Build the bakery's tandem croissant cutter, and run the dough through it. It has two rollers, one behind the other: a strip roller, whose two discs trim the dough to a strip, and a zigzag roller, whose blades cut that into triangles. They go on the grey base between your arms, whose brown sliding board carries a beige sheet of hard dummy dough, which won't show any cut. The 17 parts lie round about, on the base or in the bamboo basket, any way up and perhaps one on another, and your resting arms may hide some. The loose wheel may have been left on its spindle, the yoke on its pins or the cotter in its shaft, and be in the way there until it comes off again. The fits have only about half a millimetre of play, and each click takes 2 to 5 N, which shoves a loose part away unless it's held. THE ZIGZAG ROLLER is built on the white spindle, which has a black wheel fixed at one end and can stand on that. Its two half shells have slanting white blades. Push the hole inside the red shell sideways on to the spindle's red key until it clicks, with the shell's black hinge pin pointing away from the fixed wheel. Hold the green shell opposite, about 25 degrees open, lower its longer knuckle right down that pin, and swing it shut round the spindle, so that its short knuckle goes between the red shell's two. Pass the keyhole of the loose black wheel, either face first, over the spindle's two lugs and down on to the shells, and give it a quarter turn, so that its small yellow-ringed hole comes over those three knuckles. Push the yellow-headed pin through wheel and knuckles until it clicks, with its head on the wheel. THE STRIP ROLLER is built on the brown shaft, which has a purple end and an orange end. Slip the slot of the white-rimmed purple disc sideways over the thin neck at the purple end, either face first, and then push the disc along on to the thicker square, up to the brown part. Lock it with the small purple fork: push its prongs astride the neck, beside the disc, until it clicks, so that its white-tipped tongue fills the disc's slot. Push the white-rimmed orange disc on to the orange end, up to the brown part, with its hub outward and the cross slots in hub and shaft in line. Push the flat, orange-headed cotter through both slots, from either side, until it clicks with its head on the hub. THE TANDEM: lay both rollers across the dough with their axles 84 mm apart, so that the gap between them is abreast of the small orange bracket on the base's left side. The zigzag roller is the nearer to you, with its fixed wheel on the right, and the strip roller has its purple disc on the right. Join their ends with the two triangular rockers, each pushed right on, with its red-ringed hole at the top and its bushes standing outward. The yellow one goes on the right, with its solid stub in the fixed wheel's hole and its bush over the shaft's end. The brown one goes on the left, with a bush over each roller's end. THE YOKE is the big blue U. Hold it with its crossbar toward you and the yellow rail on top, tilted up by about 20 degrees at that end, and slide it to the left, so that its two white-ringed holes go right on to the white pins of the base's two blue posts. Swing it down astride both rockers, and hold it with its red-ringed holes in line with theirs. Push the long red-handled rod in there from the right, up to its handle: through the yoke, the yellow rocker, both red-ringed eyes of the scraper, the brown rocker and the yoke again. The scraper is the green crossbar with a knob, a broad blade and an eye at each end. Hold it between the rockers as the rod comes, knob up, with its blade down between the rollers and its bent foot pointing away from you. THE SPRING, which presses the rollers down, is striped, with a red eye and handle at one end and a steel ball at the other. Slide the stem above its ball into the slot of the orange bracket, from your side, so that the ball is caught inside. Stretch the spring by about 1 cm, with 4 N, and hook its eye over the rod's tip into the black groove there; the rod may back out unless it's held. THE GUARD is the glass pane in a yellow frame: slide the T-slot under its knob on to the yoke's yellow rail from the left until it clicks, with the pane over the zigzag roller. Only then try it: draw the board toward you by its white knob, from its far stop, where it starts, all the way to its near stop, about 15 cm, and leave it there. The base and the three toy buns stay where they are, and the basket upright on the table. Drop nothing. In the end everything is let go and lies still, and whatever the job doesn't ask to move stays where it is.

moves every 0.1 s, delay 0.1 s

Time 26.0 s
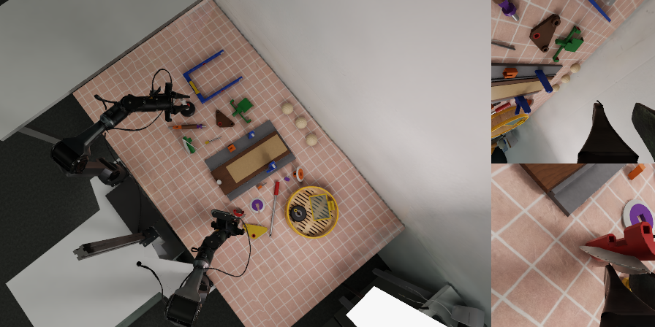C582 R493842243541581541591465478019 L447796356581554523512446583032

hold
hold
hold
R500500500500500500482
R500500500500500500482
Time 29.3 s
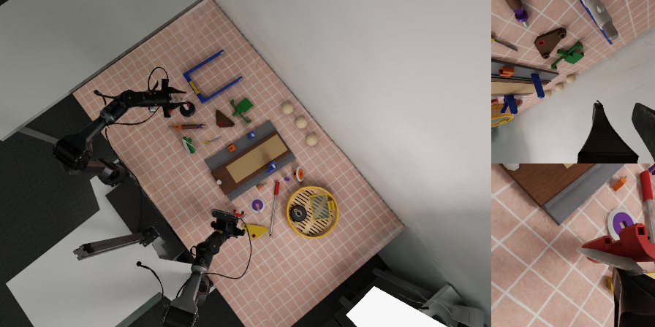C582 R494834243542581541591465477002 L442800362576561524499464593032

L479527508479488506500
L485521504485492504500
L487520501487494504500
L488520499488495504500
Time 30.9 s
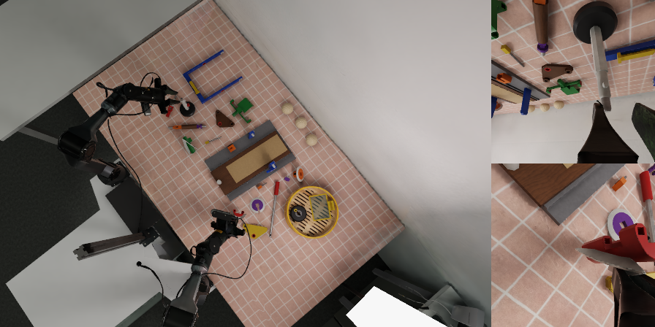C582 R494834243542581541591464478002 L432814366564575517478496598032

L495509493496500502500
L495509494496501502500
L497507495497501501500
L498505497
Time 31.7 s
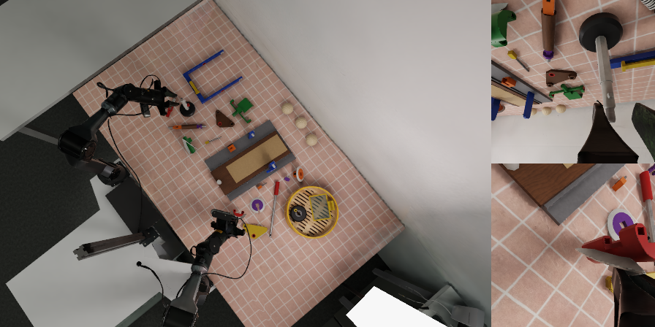C582 R494834243542581541591464478002 L431817365563577514478500598032

L505506502
L510511503
L511512504
L512510504
L511507505
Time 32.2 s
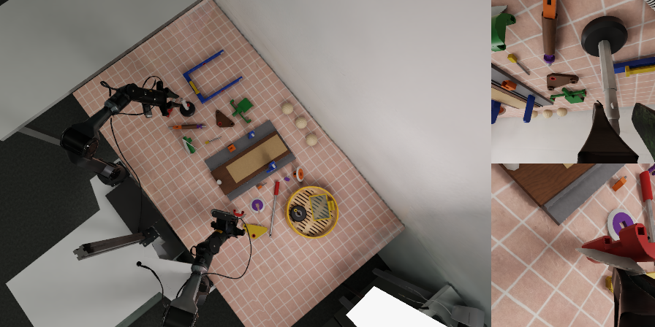C582 R494834243542581541591464478002 L433820365562577512479502598032

L510506504
L509505504
L508503504
L507504504
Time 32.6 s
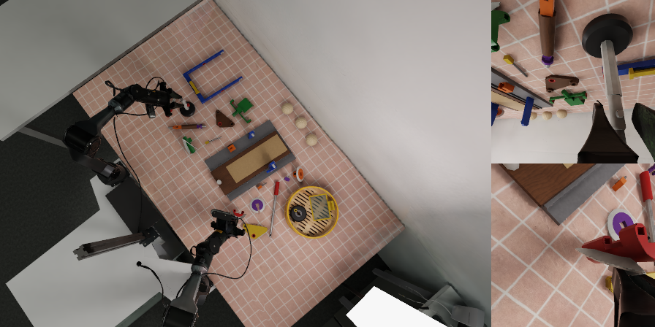C582 R494834243542581541591464478002 L435823365562577512479502598032

L508504504
L507503504
L506501504
L504499504
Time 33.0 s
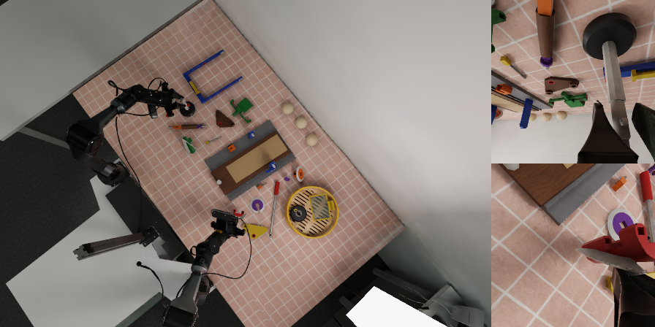C582 R494834243542581541591464478002 L436825365562577512479502598032

L503498503
L503497503
L503497503
L503498503
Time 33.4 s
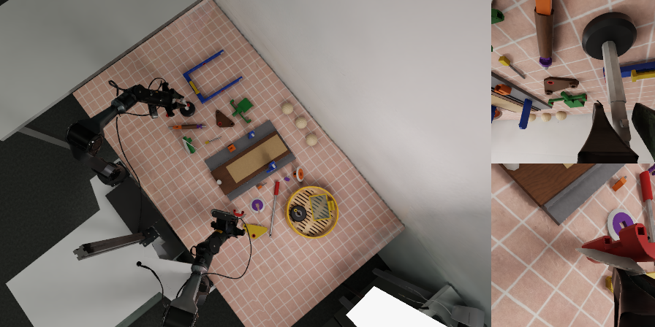C582 R494834243542581541591464478002 L437825366562577512479501598032

L502498502
L501498501
hold
hold
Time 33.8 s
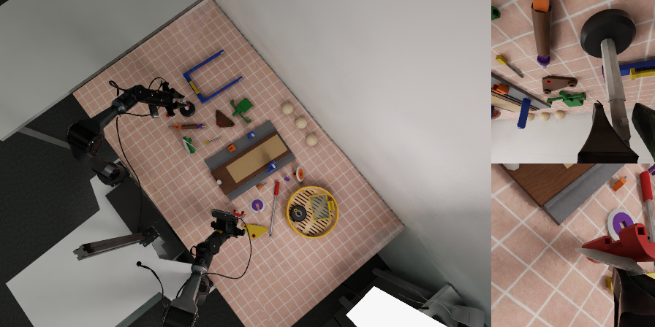C582 R494834243542581541591464478002 L437825366563577513478500598032

L500499501500500500468
L500499500500500500468
L500499500500500500483
L500499500500500500487
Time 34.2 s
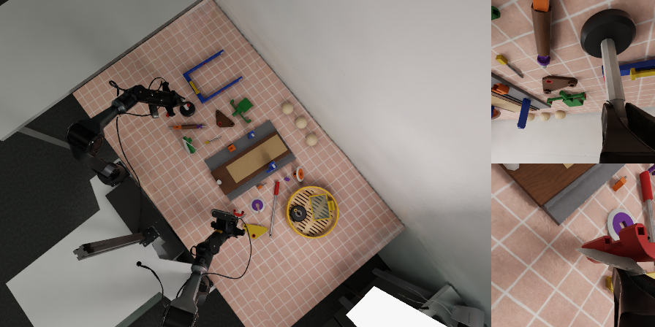C582 R494834243542581541591464478002 L437825366563577513478500598014

L500499501500500500487
L500499500500500500487
L500493500
L500487501
L501478500
L500471499
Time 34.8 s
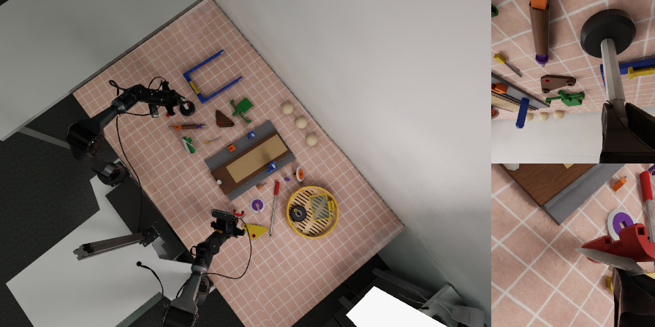C582 R494834243542581541591464478002 L437824367562577514478500597014

L500476498
L500485498
L499492498
L499494498
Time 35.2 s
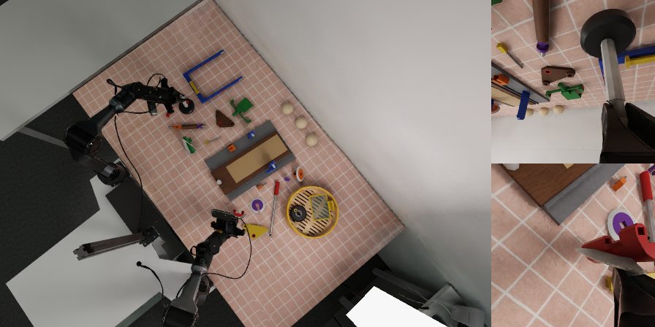C582 R494834243542581541591464478002 L437819367562577514478500597014

L500494498
L500494498
L500495499
L500496499
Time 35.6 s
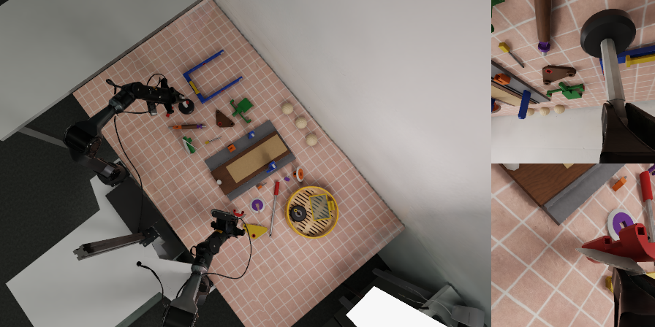C582 R494834243542581541591464478002 L437818367562577514478500598014

hold
hold
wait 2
R499495506501497499499 L508495492502505499490
R499490512501495497499 L515490484504511498490
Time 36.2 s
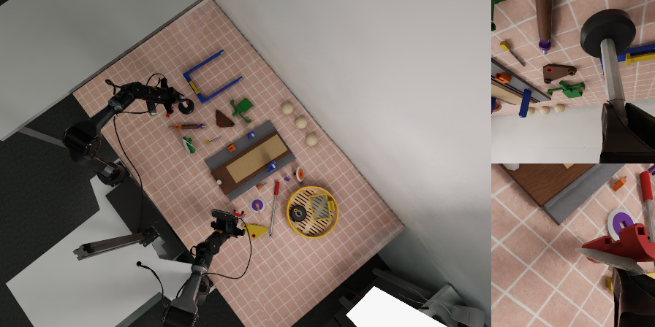C582 R494834243542581541591464478002 L437817366562577514478500598014

R497482520503493495499 L522487474506516497490
R495477525504492495499 L526486467506519497490
R496481521503493495499 L522488472505516497490
R495480521501492494499 L520490470504516497490
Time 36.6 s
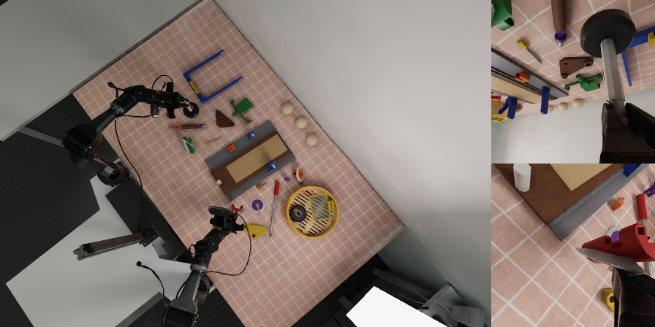C582 R493829249542578547591461484002 L444813359566575507495495600014

R493479522501491494499 L520491467504517497490
R494481519501492494499 L517492470504515497490
R491483520501492494499 L517493467504517497490
R489483521500492494499 L517494464504518497490
